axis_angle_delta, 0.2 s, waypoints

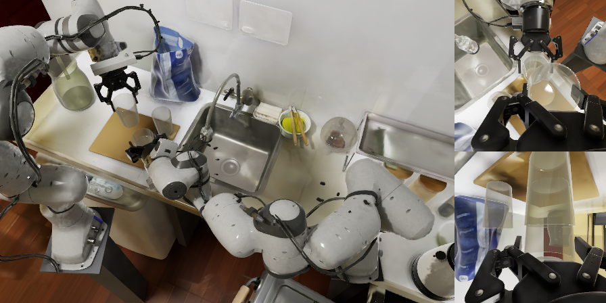R 292 279 146, 78 49 -38, -53 85 0, 89. L 332 319 277, -44 -24 -86, -50 87 2, 75. Camera -428 -56 1222, 53 2 -85, 4 -100 0

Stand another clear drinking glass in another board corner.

right position: 0.0 -0.1 -1.0; rotation: -0.60 -0.80 0.04 0.4
left position: 3.4 2.1 -1.5; rotation: -0.87 0.26 0.42 1.2; gripper: 3.6
